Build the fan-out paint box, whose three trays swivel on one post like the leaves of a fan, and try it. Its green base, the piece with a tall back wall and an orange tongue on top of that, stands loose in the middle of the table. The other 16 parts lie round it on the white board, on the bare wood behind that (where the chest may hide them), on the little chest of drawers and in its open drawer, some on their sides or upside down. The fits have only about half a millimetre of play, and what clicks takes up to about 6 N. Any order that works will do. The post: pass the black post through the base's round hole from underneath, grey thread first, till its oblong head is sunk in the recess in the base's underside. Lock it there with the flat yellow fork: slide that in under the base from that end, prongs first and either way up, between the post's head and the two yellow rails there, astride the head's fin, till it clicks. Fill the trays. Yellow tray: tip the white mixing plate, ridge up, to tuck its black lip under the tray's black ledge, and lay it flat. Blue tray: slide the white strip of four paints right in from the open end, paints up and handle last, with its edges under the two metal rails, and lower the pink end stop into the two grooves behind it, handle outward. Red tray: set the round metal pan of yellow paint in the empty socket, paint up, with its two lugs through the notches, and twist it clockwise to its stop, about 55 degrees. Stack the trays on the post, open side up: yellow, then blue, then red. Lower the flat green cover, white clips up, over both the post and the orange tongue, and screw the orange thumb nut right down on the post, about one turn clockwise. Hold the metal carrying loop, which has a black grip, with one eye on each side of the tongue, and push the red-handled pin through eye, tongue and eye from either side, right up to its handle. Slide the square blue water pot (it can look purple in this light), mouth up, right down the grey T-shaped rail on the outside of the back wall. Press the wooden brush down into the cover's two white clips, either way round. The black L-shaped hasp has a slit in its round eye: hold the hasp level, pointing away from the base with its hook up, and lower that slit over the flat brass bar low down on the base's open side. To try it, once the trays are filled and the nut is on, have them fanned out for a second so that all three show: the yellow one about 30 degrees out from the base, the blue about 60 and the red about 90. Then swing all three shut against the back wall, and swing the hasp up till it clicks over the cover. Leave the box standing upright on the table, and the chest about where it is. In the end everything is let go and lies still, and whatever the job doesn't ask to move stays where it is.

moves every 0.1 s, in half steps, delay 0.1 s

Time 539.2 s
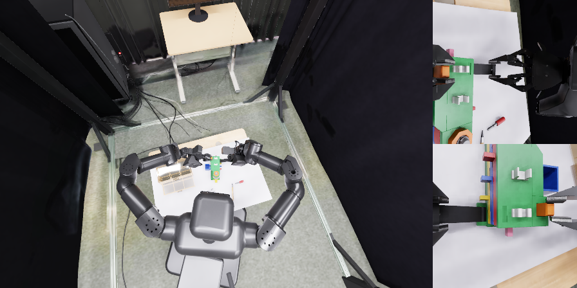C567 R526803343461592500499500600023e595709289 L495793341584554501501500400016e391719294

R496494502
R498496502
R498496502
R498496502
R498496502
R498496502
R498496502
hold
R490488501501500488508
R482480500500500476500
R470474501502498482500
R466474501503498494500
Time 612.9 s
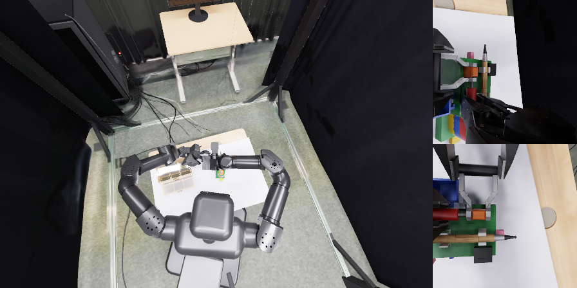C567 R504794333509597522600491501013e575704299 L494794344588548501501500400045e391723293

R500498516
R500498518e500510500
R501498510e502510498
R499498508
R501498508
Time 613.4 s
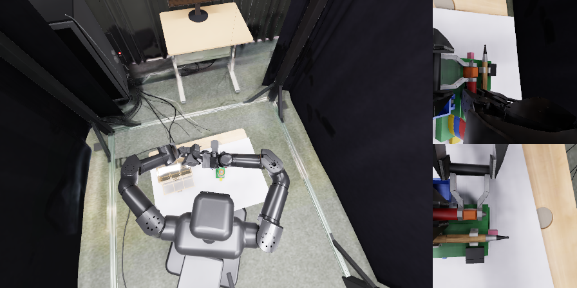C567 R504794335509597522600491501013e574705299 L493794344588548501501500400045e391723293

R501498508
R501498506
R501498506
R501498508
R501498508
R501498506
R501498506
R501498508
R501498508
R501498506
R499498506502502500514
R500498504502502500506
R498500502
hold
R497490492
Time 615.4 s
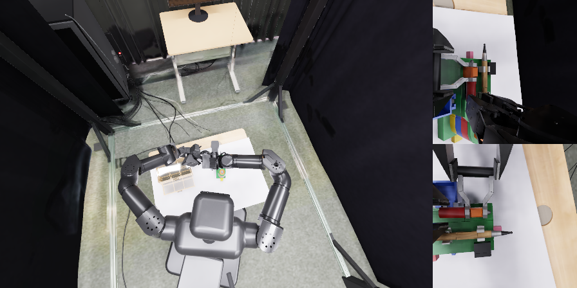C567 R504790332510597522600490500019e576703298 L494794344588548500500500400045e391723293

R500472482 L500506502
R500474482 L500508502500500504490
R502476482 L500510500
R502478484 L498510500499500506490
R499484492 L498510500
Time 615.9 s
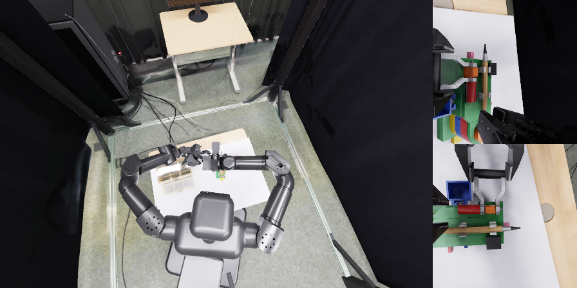C567 R505785328510597522600490500019e579701297 L494794344587549500500500400045e392723293

R499486492 L498512498
R503484490 L496514498
R505482490e507476495 L496514498
R503484492e505476494 L496514498
R505486494 L496514498500500504490
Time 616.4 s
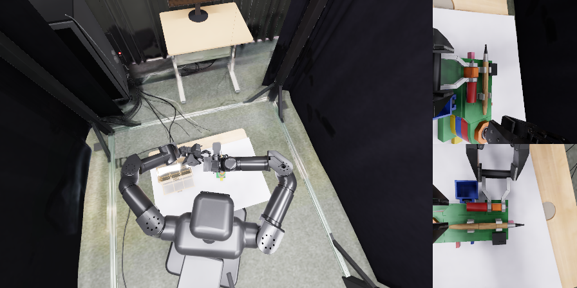C567 R506781326509597522600491500019e581699296 L495794344587550500500500400045e392723294

R505488494 L496514498
R505490494 L496514496
R503490494 L496514496
R501490492 L496514498499498506490
R501490494 L496514498
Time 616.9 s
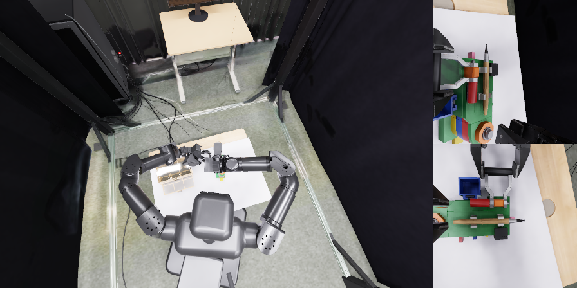C567 R508780324509597522600490500019e583697295 L495795344586550501500501400045e392723294

R500490496 L496512496
R500490496 L496512496
R498492496 L496512498
R498492496 L496512498
R498492496e500484498 L496512496
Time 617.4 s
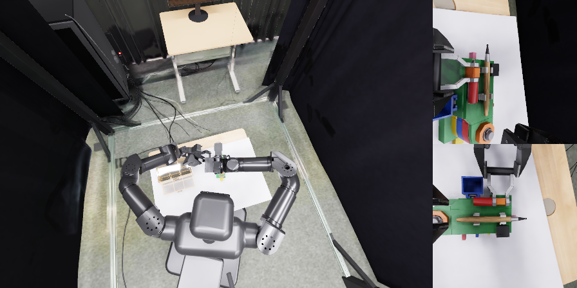C567 R509779323509597522600490500019e584696295 L495795344586551501501501400045e392722294

R498492498e500484498 L494512495
R500494498 L494514495
R500494496 L496514496
R501494494 L496514496
R500494496 L496514496
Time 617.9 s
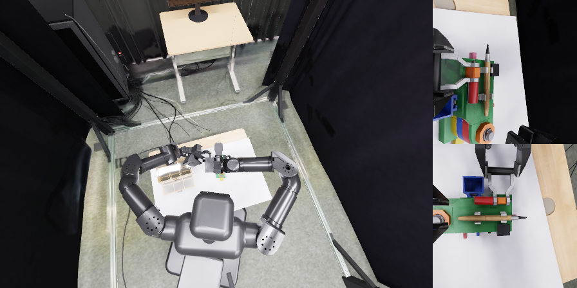C567 R509777323509597522600491500019e584694294 L495795344586551501501501400045e392722294

R500494496 L496512496
R500494496 L496512496
R498494496 L496512498
R498494498 L496512498
R498494498 L496510496
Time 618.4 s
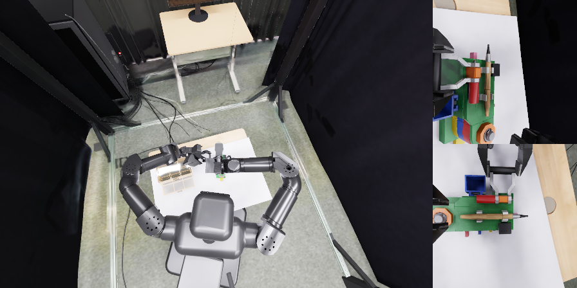C567 R510777322509597522600490500019e585694294 L495796344586551501501501400045e392723294

R496496498 L494508495
R496496498 L494508495
R496496500 L496508498
R496496500 L496508498
R496496500 L496508496
R496496498 L496508496
R496496498 L496508498
L496508498
L496508496
L496508496
L496508498
L494508497
L494508495
L496506498498500502514
L498504498498500502514
L498502498500500500511
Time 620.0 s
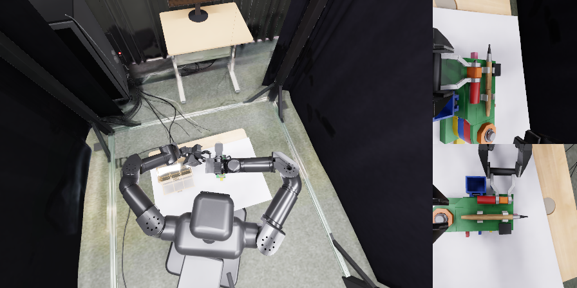C567 R509776322509597522600491500019e585693294 L494797344585552501501500400054e392722294

L504492500
L494486501
L484480502
L478476502
L486482501
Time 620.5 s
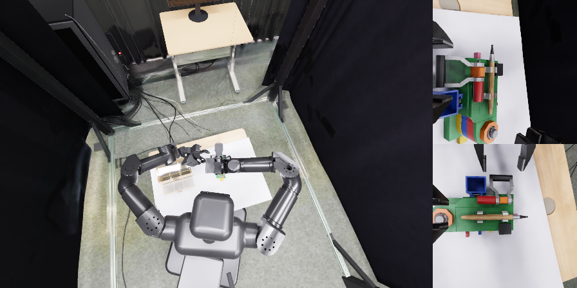C567 R509776322509597522600491500019e585693294 L492794344585552501501501400057e390721293

L490480501
L490474499
L488470501
L488468501
L488468503
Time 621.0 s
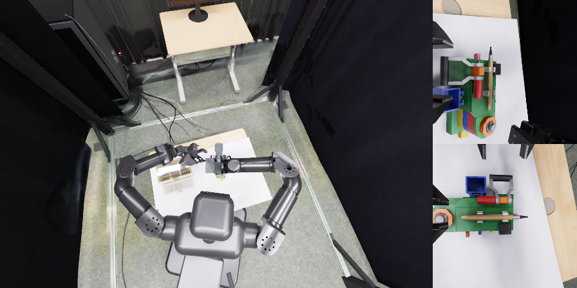C567 R509776322509597522600491500019e585693294 L488790344585552501501501400057e387719290

L490472503
L490472501
L490468499
L490466501
L490466501
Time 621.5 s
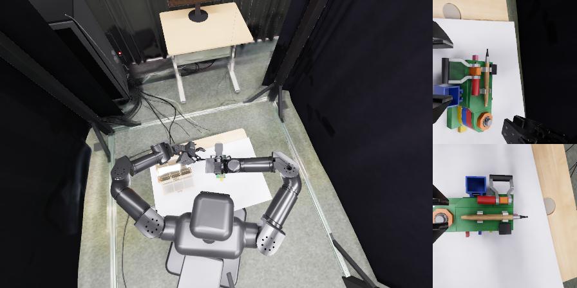C567 R509776322509597522600491500019e585693294 L485783344585552501501501400057e384716288

L490466501
L490466501
L494476501
L500488502
L502494500
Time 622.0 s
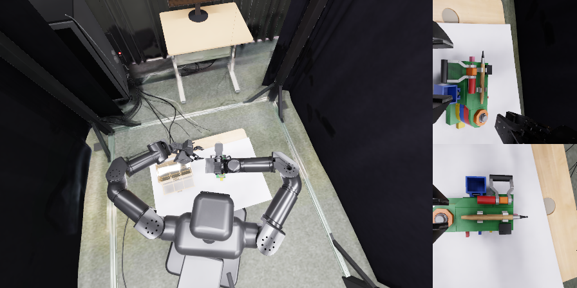C567 R509776322509597522600491500019e585693294 L483778344585552501501501400057e382713286

L502494500
L502494500
L502494500
L500496500
hold
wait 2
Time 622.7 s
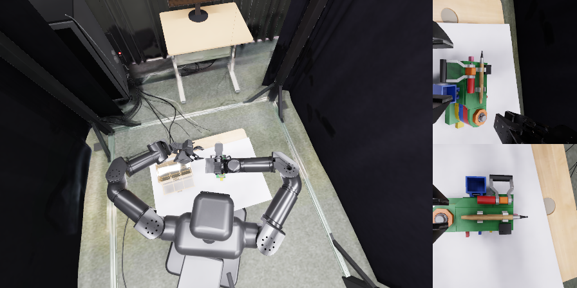C567 R509776322509597522600491500019e585693294 L483778344586552501501501400057e382713286

hold
hold
hold
hold
hold
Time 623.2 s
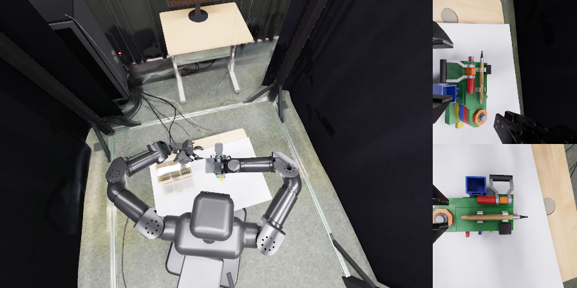C567 R509776322509597522600491500019e585693294 L483778344586552501501501400057e382713286

hold
hold
hold
hold
hold
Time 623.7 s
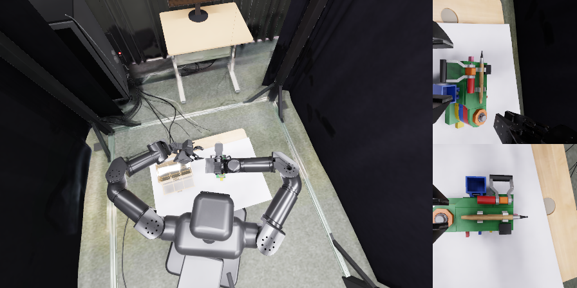C567 R509776322509597522600491500019e585693294 L483778344586552501501501400057e382713286

done
